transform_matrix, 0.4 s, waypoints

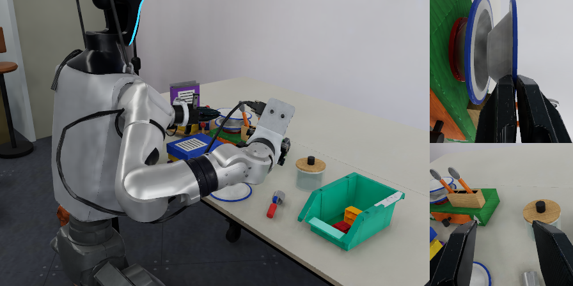R 217 -243 173, 88 46 -14, 41 -87 -27, 40. L 355 83 101, 95 -29 -14, 14 -3 99, 3. Camera -430 -789 526, 61 68 -40, 75 -67 0
right matrix: 0.242 0.411 0.879 0.217 -0.182 -0.871 0.457 -0.243 0.953 -0.271 -0.136 0.173; gripper: 0.040
left matrix: 0.287 0.135 0.948 0.355 0.958 -0.032 -0.286 0.083 -0.008 0.990 -0.139 0.101; gripper: 0.003

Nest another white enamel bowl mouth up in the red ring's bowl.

right matrix: 0.242 0.411 0.879 0.217 -0.181 -0.871 0.457 -0.243 0.953 -0.269 -0.136 0.173; gripper: 0.039
left matrix: 0.309 0.140 0.941 0.354 0.951 -0.036 -0.307 0.085 -0.009 0.990 -0.144 0.085; gripper: 0.000
